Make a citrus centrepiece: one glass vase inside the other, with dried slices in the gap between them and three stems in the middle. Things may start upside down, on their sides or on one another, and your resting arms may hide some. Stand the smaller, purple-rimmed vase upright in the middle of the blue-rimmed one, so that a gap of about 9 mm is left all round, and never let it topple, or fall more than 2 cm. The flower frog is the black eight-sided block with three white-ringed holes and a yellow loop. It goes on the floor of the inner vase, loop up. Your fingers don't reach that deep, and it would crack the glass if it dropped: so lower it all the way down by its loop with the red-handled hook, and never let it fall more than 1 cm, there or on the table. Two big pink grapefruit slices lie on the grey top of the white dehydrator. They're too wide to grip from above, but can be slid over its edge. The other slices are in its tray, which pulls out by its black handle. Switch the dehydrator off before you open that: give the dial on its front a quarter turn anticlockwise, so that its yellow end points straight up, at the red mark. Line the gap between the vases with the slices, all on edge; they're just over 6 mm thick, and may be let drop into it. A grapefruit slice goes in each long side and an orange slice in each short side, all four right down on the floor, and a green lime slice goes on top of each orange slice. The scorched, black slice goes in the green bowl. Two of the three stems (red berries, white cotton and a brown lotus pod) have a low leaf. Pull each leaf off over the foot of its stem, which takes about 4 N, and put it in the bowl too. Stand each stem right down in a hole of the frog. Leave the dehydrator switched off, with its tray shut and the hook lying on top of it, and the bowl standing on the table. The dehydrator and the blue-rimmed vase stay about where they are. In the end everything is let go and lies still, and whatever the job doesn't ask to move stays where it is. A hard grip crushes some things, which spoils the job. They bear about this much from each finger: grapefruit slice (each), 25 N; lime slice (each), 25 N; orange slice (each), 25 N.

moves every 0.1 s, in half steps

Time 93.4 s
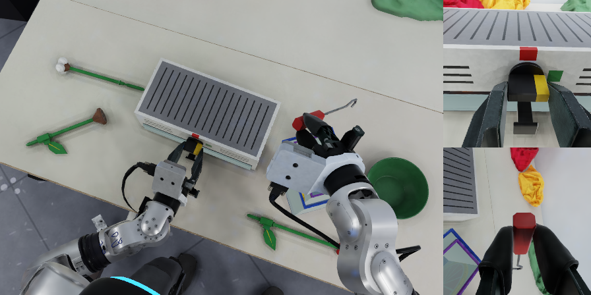C575 R525639299469548582525421556017e553628222 L484691306536515592593499463032e425682245

R477528513512472459500 L501500502488498470500
R478528514512472459500 L499500503483496459500
R481528515513472461500 L498500501483496457500
R482528513513470461500 L498500501483496457500
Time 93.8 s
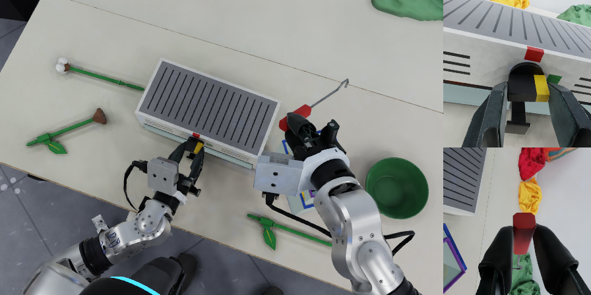C575 R521644301465549580497414552017e553630224 L484691306539515591591475466032e426683243

R482528513513470461500 L498500501481496458500
R482528513513470461500 L497500499480496456500
R482528513511470462500 L497500499480498456500
R482526513512468464500 L497500499480498456500
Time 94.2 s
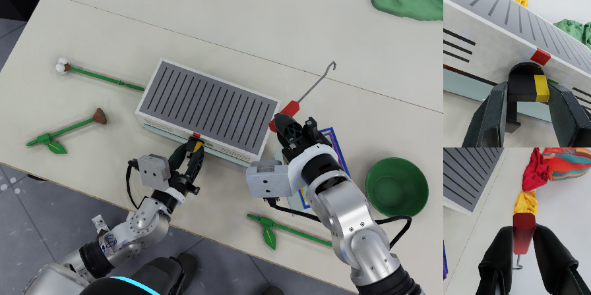C575 R518649303462552576470415543017e553631226 L484691306542515590582451470032e427684240

R479524512512468464500 L497500499478498457500
R481524511512468464500 L496500500478496457500
R481524511512466464500 L497500499476496458500
R481524511512466464500 L497500499476496456500
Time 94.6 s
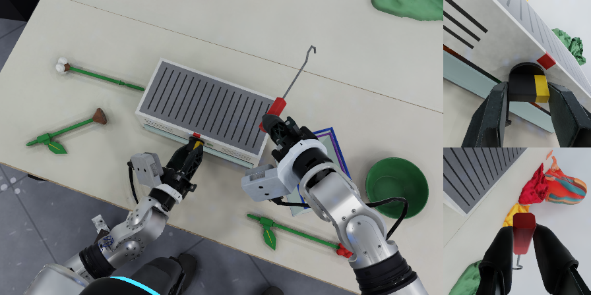C575 R514653305458556571446421529017e551632230 L485691306545515588567429478033e428684238

R481526511510466465500 L497500499476498456500
R481526511510466465500 L497500499476498456500
R483526510508466465500 L497500499475500459500
R484526507507464466500 L497500499475498459500
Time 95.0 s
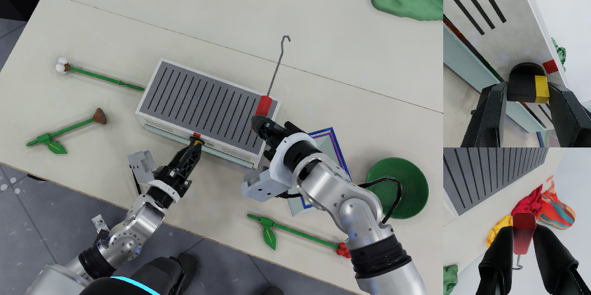C575 R511657306455561565427433512017e549631234 L485691306549515586547413488033e429684236

R484526507507464466500 L499500498475500459500
R484526507506464464500 L499500498473498460500
R484526509504466465500 L498500496473500460500
R492518506503478477500 L498502496479500472500
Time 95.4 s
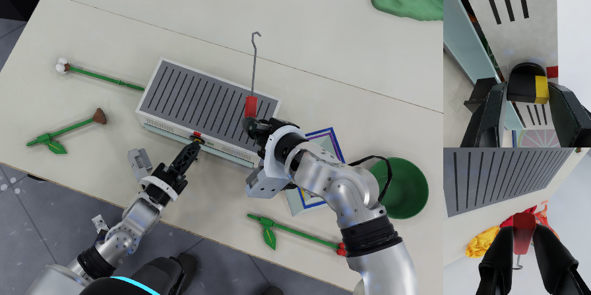C575 R508661307454568557415448493017e545630240 L485690306553515584526403501034e429684235

R494516505502480479500e483502521 L498504496480500476500
R494512505502480479500 L498502496481500478504
R488510508503478479500 L498502496480500476500
R493510508503480479500 L500504496480500476500
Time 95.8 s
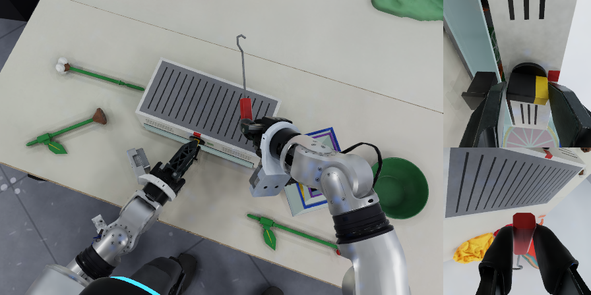C575 R507664308455573552411458483017e542630243 L485690306555516582513401511034e430684234

R490512507502480479500 L500502496481500478500e514504483
R492514506502480479500 L500504496481502478500e518504481
R494510505501484484500 L498504496484502483500
R497506503501490488500 L500504496490502492500
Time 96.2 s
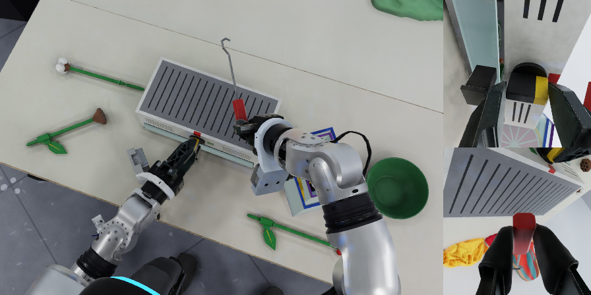C575 R505666308457577547410466473017e539628246 L485690306557516581501402518035e432685233

R497500503502496495500 L499504494494500496500
R497498503 L500504496
R495496504 L498504496
R498496505 L498504496
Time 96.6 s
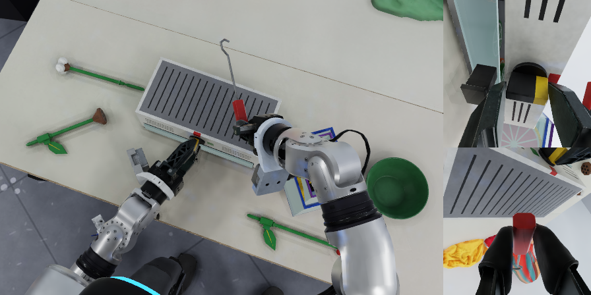C575 R505666308457578546410467472017e539628246 L485690306557516580501402519035e432685232

R498498505 L498504496
R497496503
R497496503 L499500498497500499504
hold
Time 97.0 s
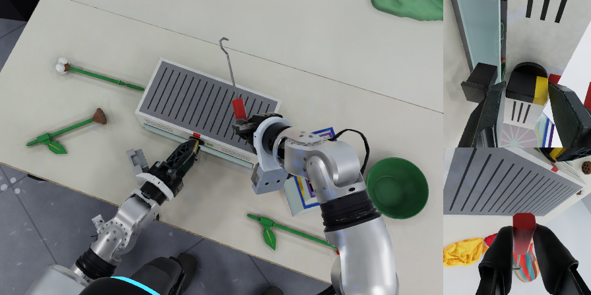C575 R505666309458577547410468472017e539628246 L485691306557517580501402521036e432685232

hold
hold
hold
R494508501499488487500 L502500499502500499514
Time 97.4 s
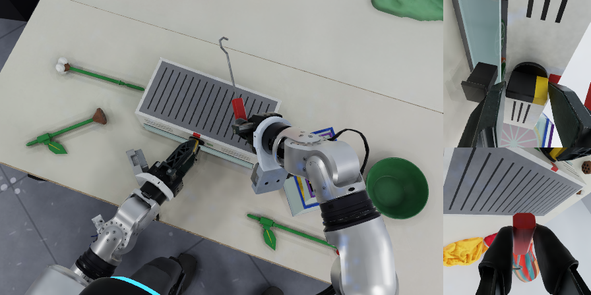C575 R505666309458577547410468471017e538628247 L485691306557518580500402522037e432685232

R487516501497476475500 L500500500502500499508
R490526502496470467500
R501532502495470465500
R504534500495470465500 Le517502490
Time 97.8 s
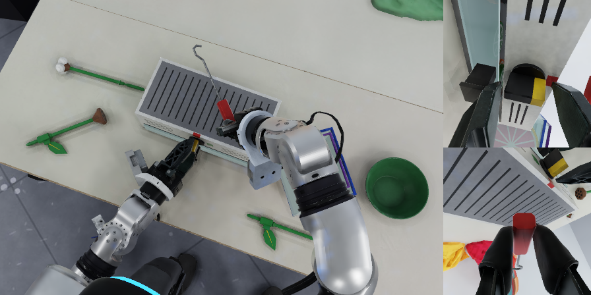C575 R500669309463584538413483453017e531625251 L484690306556517581499402521043e432685232

R505534502494468463500 Le521504488
R509532500495474469500
R512530503497480475500
R514528502498486481500 L492498486
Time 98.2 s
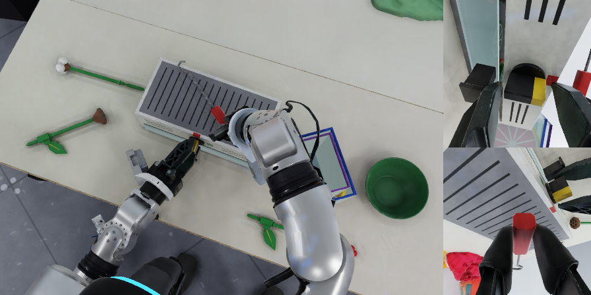C575 R499674309470591530421494439017e524625254 L484690306557516581499402521043e434685230

R508526503498484481500 L481492473
R511534504500492485500 L475484465
R515544504500498491500 L477478464e498488453
R514538502 L483476473510506513500e499490465
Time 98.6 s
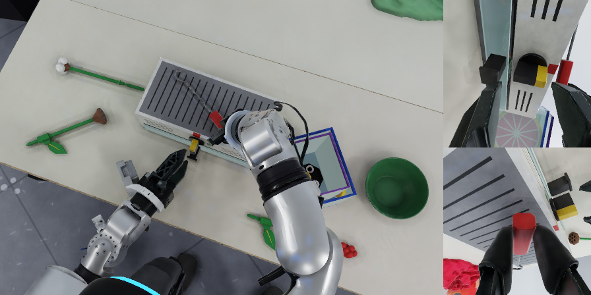C575 R499680309474592528424498435017e522627256 L480690300556520580501403523043e431683225

R510526502 L488478479519510527500
R508512503e496494500 L491484484525514539500
R509508500e496492500 L493490485523514540500
R509506500499502498523 L495494489522514538500
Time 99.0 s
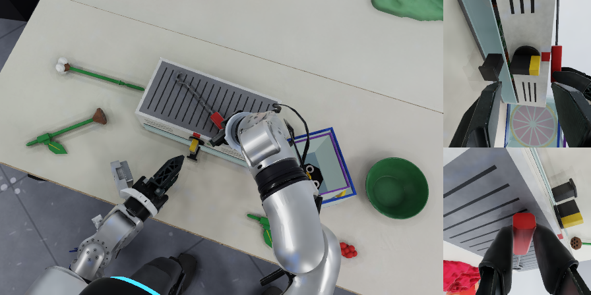C575 R499681310475592529425500434020e521627256 L479689297558522578524403510043e428682223

R508506498499502498523 L498496490522514538500
R509504500499502498516 L498498492522516538500
R509502500 L499500494520518539500
R506502499 L499502494520520539500
